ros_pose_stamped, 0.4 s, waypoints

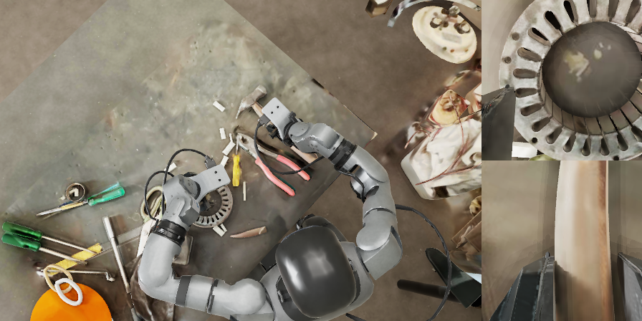R 377 -90 18, 52 22 -83, 39 -92 0, 27. L 269 140 83, -2 -27 -96, -100 -7 4, 63. Camera 104 112 1385, 15 -6 -99, -38 -92 0
right_pose: {position: {x: 0.3767, y: -0.0904, z: 0.0177}, orientation: {x: -0.937, y: -0.188, z: -0.289, w: 0.059}}
right_gripper: {position: 0.0266}
left_pose: {position: {x: 0.2695, y: 0.1404, z: 0.0827}, orientation: {x: 0.726, y: -0.674, z: 0.086, w: 0.105}}
left_gripper: {position: 0.0632}

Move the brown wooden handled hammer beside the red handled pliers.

right_pose: {position: {x: 0.3746, y: -0.0918, z: 0.0402}, orientation: {x: -0.937, y: -0.188, z: -0.287, w: 0.060}}
right_gripper: {position: 0.0000}
left_pose: {position: {x: 0.2906, y: 0.1491, z: 0.0889}, orientation: {x: 0.736, y: -0.663, z: 0.096, w: 0.100}}
left_gripper: {position: 0.0654}
